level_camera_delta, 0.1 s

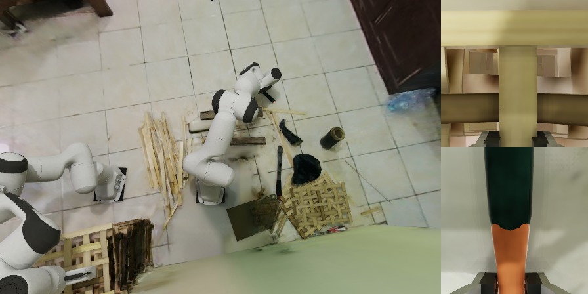R 256 1521 826, -20 95 23, -75 0 -66, 20. L -491 892 -201, -10 99 -12, -97 -13 -22, 21. Camera 1538, 0 97 26, 100 0 0

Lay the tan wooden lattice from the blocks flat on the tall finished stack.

R499501498499500500480 L500508500500500499479
